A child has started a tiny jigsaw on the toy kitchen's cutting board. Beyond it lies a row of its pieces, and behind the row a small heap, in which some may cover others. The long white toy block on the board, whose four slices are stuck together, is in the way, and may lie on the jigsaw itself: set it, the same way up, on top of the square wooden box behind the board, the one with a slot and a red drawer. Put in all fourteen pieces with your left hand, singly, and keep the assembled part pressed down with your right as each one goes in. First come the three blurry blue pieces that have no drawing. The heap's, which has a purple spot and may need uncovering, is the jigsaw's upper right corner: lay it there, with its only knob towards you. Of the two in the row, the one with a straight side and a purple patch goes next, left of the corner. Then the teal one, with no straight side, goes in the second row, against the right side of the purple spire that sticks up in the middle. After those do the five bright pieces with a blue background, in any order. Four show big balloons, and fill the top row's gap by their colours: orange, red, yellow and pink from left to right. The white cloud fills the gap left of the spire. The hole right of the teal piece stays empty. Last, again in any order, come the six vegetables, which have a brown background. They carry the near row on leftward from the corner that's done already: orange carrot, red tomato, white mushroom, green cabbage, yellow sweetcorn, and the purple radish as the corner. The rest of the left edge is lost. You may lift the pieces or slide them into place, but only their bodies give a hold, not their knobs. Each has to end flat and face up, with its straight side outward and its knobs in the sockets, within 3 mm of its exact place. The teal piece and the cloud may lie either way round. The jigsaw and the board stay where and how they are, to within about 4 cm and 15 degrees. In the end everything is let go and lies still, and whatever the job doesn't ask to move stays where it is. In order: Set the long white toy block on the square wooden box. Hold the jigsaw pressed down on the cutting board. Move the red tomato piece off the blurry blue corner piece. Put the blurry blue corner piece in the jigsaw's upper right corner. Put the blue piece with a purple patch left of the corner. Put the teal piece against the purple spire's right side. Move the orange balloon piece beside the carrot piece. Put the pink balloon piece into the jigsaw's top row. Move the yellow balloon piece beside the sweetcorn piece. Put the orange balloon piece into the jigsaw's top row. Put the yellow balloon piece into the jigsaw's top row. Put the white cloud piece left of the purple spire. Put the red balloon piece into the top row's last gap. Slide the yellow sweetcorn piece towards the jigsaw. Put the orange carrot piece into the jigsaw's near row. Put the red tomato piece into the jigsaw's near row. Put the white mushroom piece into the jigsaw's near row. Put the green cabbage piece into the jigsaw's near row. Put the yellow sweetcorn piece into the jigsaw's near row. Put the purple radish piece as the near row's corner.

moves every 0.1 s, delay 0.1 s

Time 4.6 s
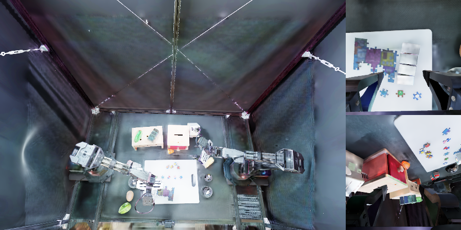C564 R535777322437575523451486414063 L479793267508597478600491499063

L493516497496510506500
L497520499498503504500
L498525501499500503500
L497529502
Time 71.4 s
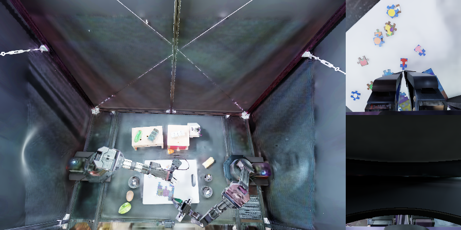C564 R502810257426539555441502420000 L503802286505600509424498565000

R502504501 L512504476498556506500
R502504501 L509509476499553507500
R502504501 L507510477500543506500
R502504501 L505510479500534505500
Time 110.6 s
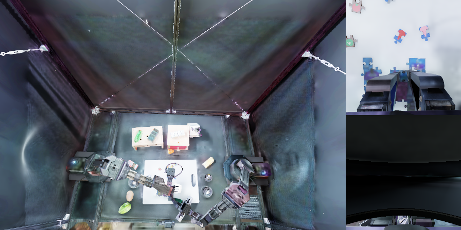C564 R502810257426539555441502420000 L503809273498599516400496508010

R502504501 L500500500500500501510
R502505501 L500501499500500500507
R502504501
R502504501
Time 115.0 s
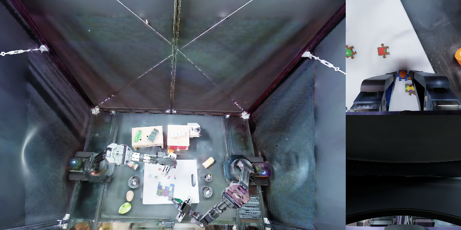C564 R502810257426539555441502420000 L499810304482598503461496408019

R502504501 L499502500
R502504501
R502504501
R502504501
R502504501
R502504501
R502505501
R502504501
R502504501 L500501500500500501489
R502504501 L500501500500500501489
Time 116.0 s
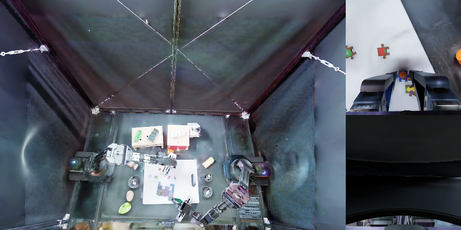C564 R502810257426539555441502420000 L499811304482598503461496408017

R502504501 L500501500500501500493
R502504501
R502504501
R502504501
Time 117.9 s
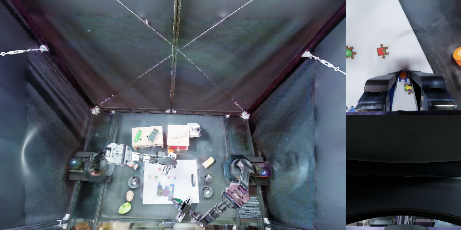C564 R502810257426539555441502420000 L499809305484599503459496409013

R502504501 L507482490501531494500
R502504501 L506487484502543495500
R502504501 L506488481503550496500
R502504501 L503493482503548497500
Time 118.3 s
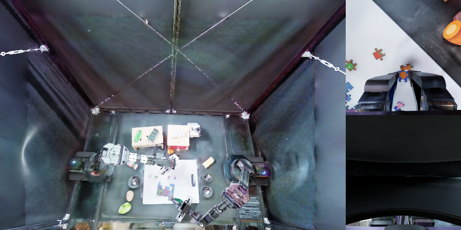C564 R502810257426539555441502420000 L500806303489599509426498433013

R502504501 L499498484503543498500
R502504501 L496502489502528500500
R502504501 L495503493501517501500
R502504501 L495502496501508501500
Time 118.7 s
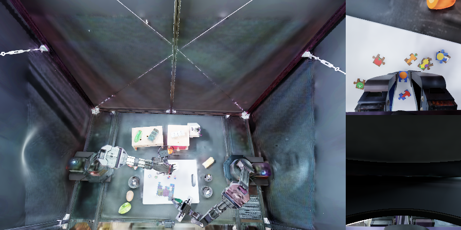C564 R502810257426539555441502420000 L499809299493599514404497472013

R502504501 L496502497501504501500
R502504501 L498500497
R502504501 L499500497
R502504501 L500499496
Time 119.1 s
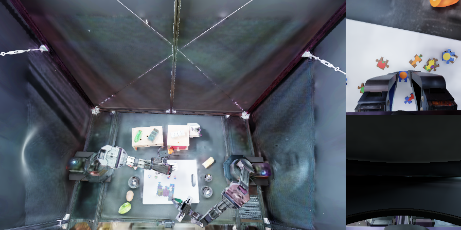C564 R502810257426539555441502420000 L497810300492599515403495475013

R502504501 L501498496
R502504501 L502497496
R502504501 L502497496
R502504501 L502497496
R502504501 L502497497
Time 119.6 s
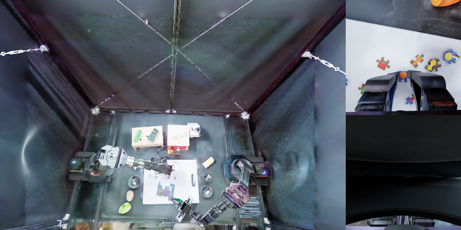C564 R502810257426539555441502420000 L497811299492599515403496476013

R502504501 L502498498
R502504501 L502498500
R502504501 L502497499
R502504501 L502498499
R502504501
R502504501
R502505501
R502504501
R502504501
R502505501
R502504501
R502504501
R502504501
R502504501
R502504501
R502504501
R502505501
R502504501
R502504501 L499500500500500500514
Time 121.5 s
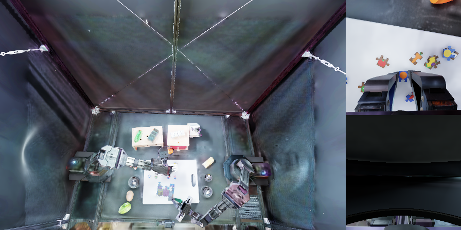C564 R502810257426539555441502420000 L497810299492599515403496477013

R502504500 L500500500500500500509
R502504501
R502504501
R502504501
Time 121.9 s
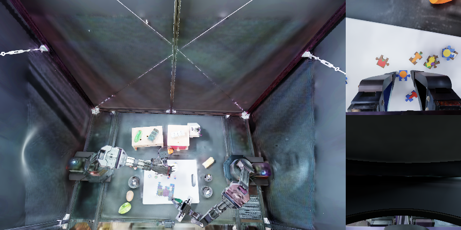C564 R502810257426539555441502420000 L497810299493599515403496477022

R502504501
R502504501
R502504501
R502504501 L500497500
R502504501 L502493500499500499500
R502504501 L506488499499500497500
R502504501 L510484498499500495500
R502504501 L518486494499500496500
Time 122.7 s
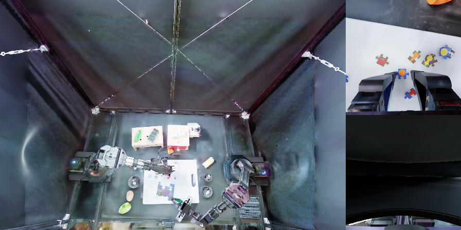C564 R502810257426539555441502420000 L498808298494599515403498477022

R502504501 L525489490500500497500
R502504501 L532495485500500498500
R502504501 L535502482
R502504501 L532505484
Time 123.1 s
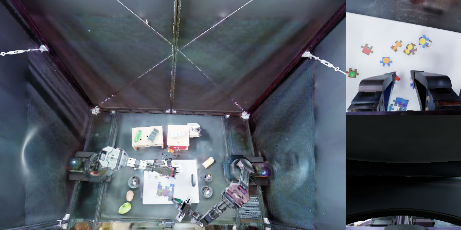C564 R502810257426539555441502420000 L507803295499599515402502478022

R502504501 L527507486499499500500
R502504501 L515512492500499502500
R502504501 L505515495500499503500
R502504501 L498516499500499504500
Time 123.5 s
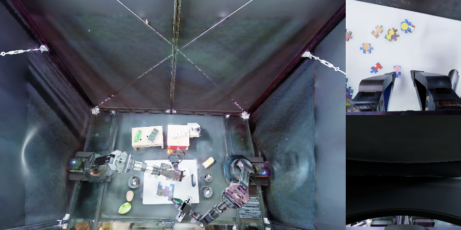C564 R502810257426539555441502420000 L516805290498599514402501478022

R502504501 L497514501500499503500
R502504501 L497511501
R502504501 L497510501500499502500
R502504501 L497509501
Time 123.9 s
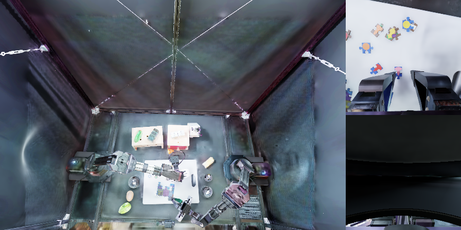C564 R502810257426539555441502420000 L515807290497599514402500478022

R502504501 L497508501
R502504501 L498508501
R502504501 L498508501
R502504501 L498508501
R502504501 L498505501
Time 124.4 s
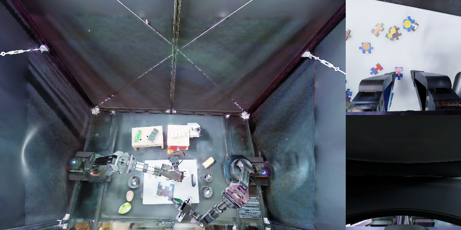C564 R502810257426539555441502420000 L515808290496599514402499478022

R502504501 L498504501
R502504501 L498503502
R502504501 L498503501
R502504501
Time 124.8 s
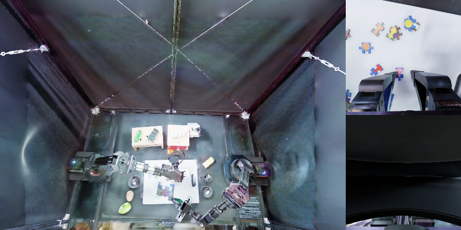C564 R502810257426539555441502420000 L515809290495599514403499477022

R502504501
R502504501
R502504501
R502504501
R502504501 L498502500501500501500
R502504501 L497505500501500502500
R502504501 L496507501
R502504501 L496506501500500502500
R502504501 L496508501500500502500
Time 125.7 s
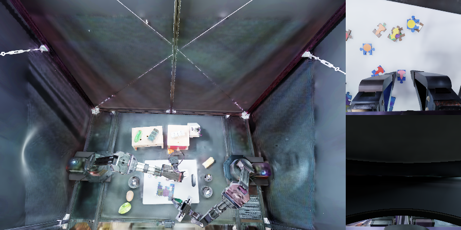C564 R502810257426539555441502420000 L513810290493599515403497477022

R502504501 L497509502501500503500
R502504501 L498507501
R502504501 L498507501
R502504501 L498507501
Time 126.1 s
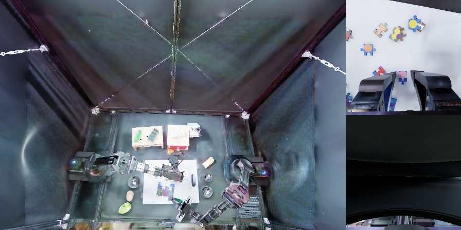C564 R502810257426539555441502420000 L513811290492599515403496477022

R502504501 L498507501
R502504501 L498507501
R502504501 L498507501
R502504501 L498507501
R502504501 L498507501
R502504501 L498507501500500501486
R502504501 L498507501500500501486
R502504501 L498507501500500501492
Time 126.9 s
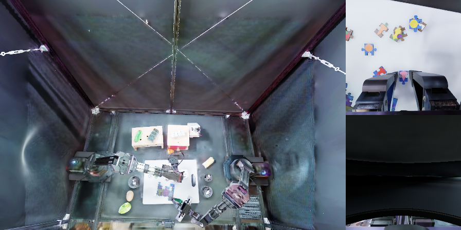C564 R502810257426539555441502420000 L513811290492599515403495477014

R502504501 L499506501
R502504501 L499505501
R502504501 L499505501
R502504501 L500500501500500500505
R502504501 L502495501500500499500
R502504501 L503490500500500497507
R502504501 L504485500500500496500
R502504501 L504480497500502496500
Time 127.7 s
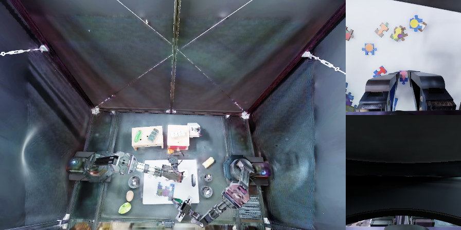C564 R502810257426539555441502420000 L513811290492599515403496477011

R502504501 L504475495499504495500
R502504501 L498476485499510494500
R502504501 L492479475499516495500
R502504501 L487487469500520497500
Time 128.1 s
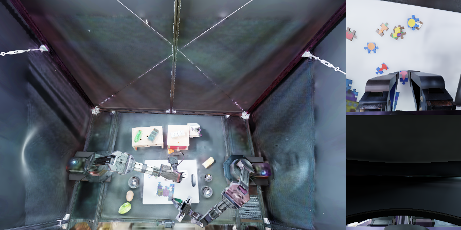C564 R502810257426539555441502420000 L512807288496599515401499483011

R502504501 L483493468500520498500
R502504501 L484499478501515500500
R502505501 L487502488501509501500
R502504501 L491501497501505501500
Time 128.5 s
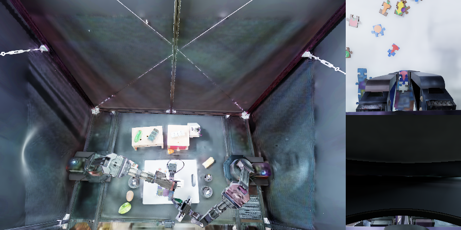C564 R502810257426539555441502420000 L506808278499599515400498504011

R502504501 L495501501501502501500
R502504501 L498498501
R502504501 L499497501
R502504501 L500497501
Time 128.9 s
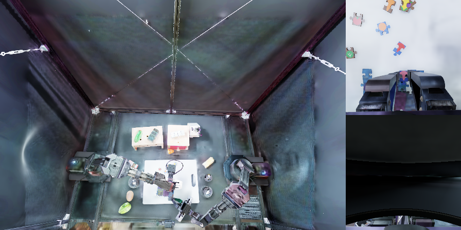C564 R502810257426539555441502420000 L504810278497599517400496506011

R502504501 L501495500
R502504501 L502494500
R502504501 L502494500
R502504501 L502494500
R502504501 L502494500
R502504501 L502494500
R502504501 L501496500
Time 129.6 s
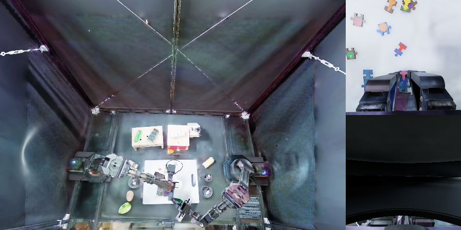C564 R502810257426539555441502420000 L504810278497599517400496506011

R502504501 L501497500
R502504501
R502504501
R502504501
R502504501 L500501500500500501509
R502504501 L499502500
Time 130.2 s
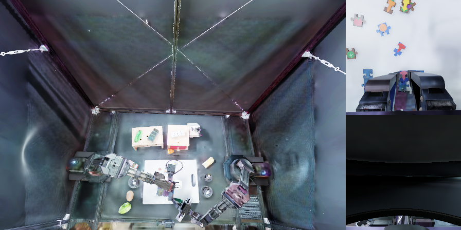C564 R502810257426539555441502420000 L504809278498599517400497506011

R502504501
R502504501 L500502500
R502504501 L500502500
R502504501 L500502500
R502504501 L500502499
R502504501 L500502499
R502504501 L500502500
R502504501 L500502500
R502504501 L500502500
R502504501 L500502500
R502504501
R502504501
R502504501
R502504501
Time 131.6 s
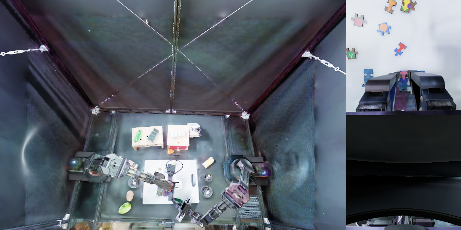C564 R502810257426539555441502420000 L504809278497599517400496507011

R502504501
R502504501
R502504501 L501500500
R502504501 L501500500
R502504501 L501500500500500500514
R502504501 L501500500500500500512
R502504501 L500500500500500500506
R502504501
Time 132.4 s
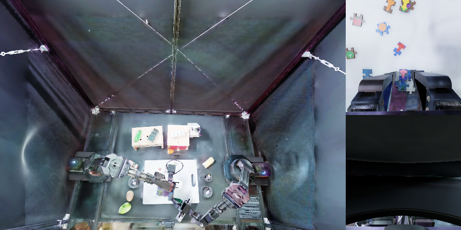C564 R502810257426539555441502420000 L504809278497599517400496507023

R502504501
R502504501
R502504501
R502504501
R502504501 L501497500
R502504501 L502493499500500499500
R502504501 L505488503499500497500
R502504501 L508483506499499495500
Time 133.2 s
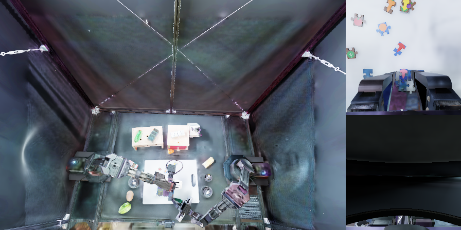C564 R502810257426539555441502420000 L504809278497599517400496507023

R502504501 L514482523499495495500
R502504501 L519483541499491496500
R502504501 L525486561499487496500
R502504501 L528488572499484496500
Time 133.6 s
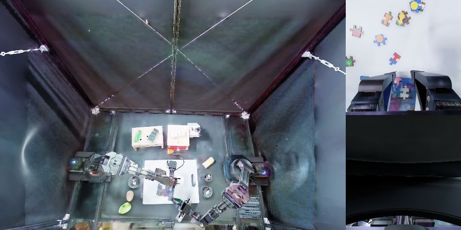C564 R502810257426539555441502420000 L508806286499599516400499501023

R502504501 L524494568500485498500
R502504501 L519499560500487500500
R502504501 L510504540500491501500
R502504501 L502508524500495502500
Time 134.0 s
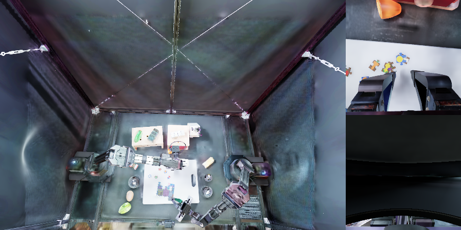C564 R502810257426539555441502420000 L515804307498599515401500484023

R502504501 L498509511500498503500
R502504501 L497507504
R502504501 L498504503
R502504501 L499503504
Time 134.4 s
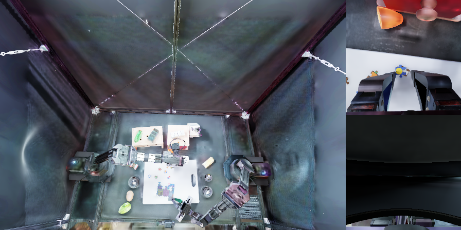C564 R502810257426539555441502420000 L515807311495599515402497481023

R502504501 L498503504
R502504501 L497503503
R502504501 L497502504
R502504501 L497502504
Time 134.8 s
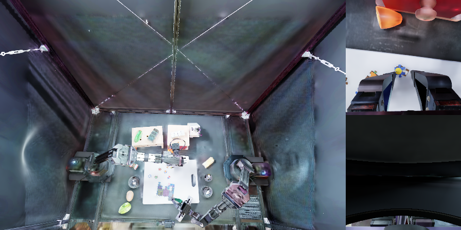C564 R502810257426539555441502420000 L515807311495599515402498482023

R502504501 L497502503
R502504501 L498502503
R502504501 L498501504
R502504501 L498501503
R502504501
R502504501
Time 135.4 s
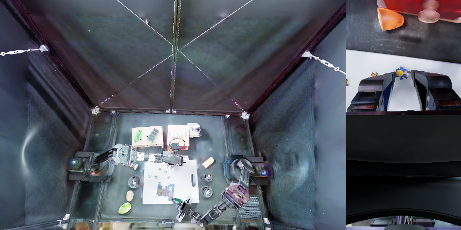C564 R502810257426539555441502420000 L514808311494599515402497481023

R502504501
R502504501
R502504501
R502504501 L501498500
R502504501 L501498501
R502504501
R502504501
R502504501 L499502500500500501500
R502504501 L498505500500500502500
R502504501 L498506500
R502504501 L498508500
R502504501 L497509500500500503500
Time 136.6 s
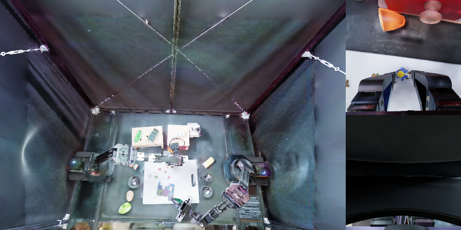C564 R502810257426539555441502420000 L514809312494599515402497481023

R502504501 L497511500500500503500
R502504501 L498509500
R502504501 L500505500
R502504501 L499504500
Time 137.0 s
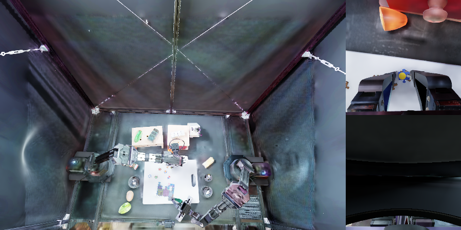C564 R502810257426539555441502420000 L513810312492599515402495481023

R502504501 L500503500
R502504501 L500503500
R502504501 L500503500
R502504501 L500503500
R502504501 L500503500
R502504501 L500502500
R502504501 L500503500500500501488
R502504501 L500503500500500501488
R502504501 L500502500500500501493
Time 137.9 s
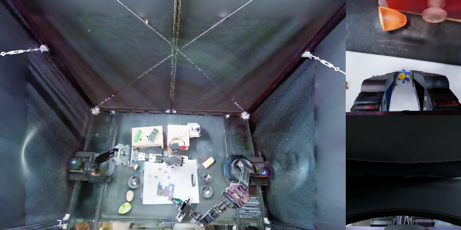C564 R502810257426539555441502420000 L513811312492599515402495481018

R502504501 L499503500500500501494
R502504501 L499502500500500500494
R502504501 L499503500500500501494
R502504501 L499502500500500501504
R502504501 L499503500
R502504501 L499502500
R502504501 L499502500
R502504501 L499502499
R502504501 L499502499
R502504501 L499502499
R502504501 L499502499
R502504501 L500498499500500499500
R502504501 L501494499
R502504501 L502490499500500498507
R502504501 L503485499500500496500
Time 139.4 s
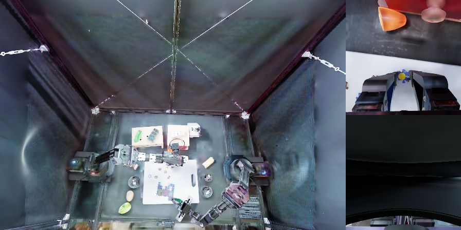C564 R502810257426539555441502420000 L514811312491598515402494481016

R502504501 L505480498500503495500
R502504501 L506475496500507494500
R502504501 L508478488500521495500
R502504501 L508483479501533496500
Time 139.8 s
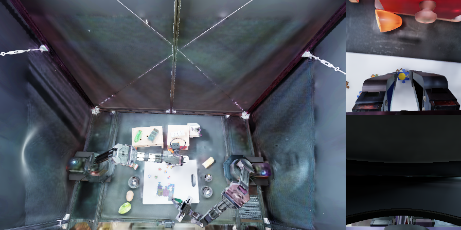C564 R502810257426539555441502420000 L515807312495599515401497488016

R502504501 L508487470502545497500
R502504501 L509488462502553497500
R502504501 L507492463502551498500
R502504501 L503498467501545499500
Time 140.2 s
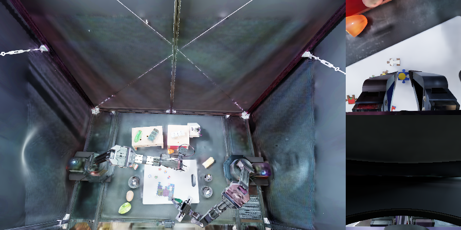C564 R502810257426539555441502420000 L518807304505599516410498543016

R502504501 L498501477500529500500
R502504501 L495503485500517501500
R502504501 L495502490500508501500
R502504501 L495501493500503500500
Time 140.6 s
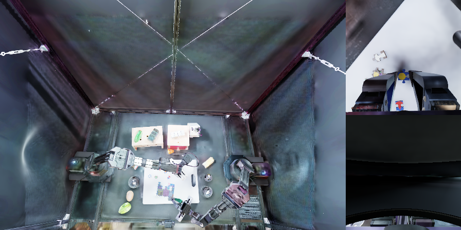C564 R502810257426539555441502420000 L518809298508599514430496571016

R502504501 L496501493
R502504501 L497500493500501500500
R502504501 L499497493
R502504501 L499497493
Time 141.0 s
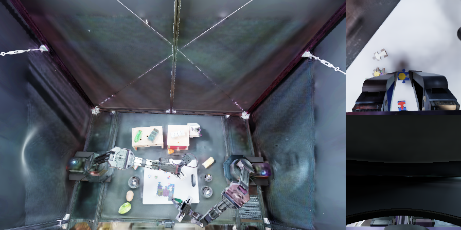C564 R502810257426539555441502420000 L516811298507599514431495572016

R502504501 L500497493
R502504501 L500497493
R502504501 L500497493
R502504501 L500497493
R502504501 L500497495
R502504501 L500497498
R502504501 L500497502
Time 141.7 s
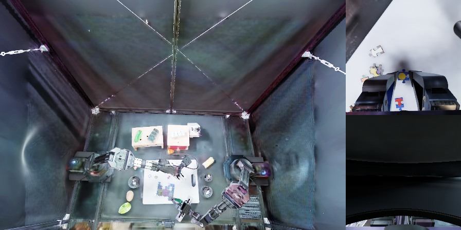C564 R502810257426539555441502420000 L516811296507599514432495573016

R502504501 L500497502
R502504501 L500497502
R502504501 L500497501
R502504501 L500498500
R502504501
R502504501
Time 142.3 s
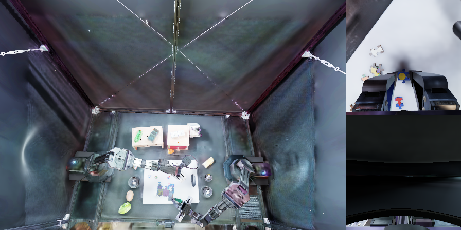C564 R502810257426539555441502420000 L516810296508599514432495573016

R502504501
R502504501 L500499500500500500514
R502504501 L500500500500500500508
R502504501
R502504501
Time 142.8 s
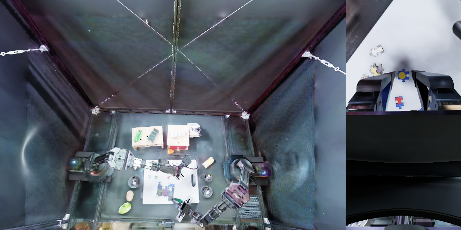C564 R502810257426539555441502420000 L516810296508599514432495573025

R502504501
R502504501
R502504501
R502504501
R502504501
R502504501 L501496500
R502504501 L502493500500500499500
R502504501 L502488500499497497500
R502504501 L502484500499494496500
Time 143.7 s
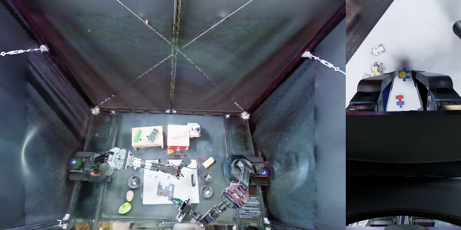C564 R502810257426539555441502420000 L516809296508599514431495573024

R502504501 L494488501498480496500
R502504501 L486492502498467497500
R502504501 L479496504497455498500
R502504501 L474498504497449498500
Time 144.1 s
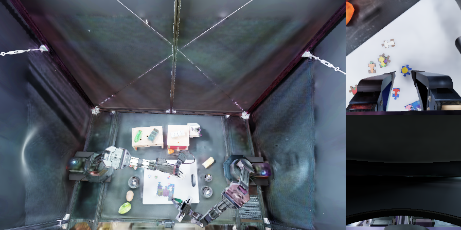C564 R502810257426539555441502420000 L513805297508599514412500547024

R502504501 L473501503498452499500
R502504501 L474502502499457500500
R502504501 L478508501500473502500
R502504501 L481514501500485504500
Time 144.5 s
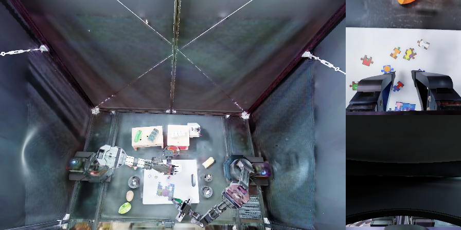C564 R502810257426539555441502420000 L504804298501599514401503488024

R502504501 L486514501500494505500
R502504501 L490513500501498504500
R502504501 L493511500501500504500
R502504501 L494511500501500503500
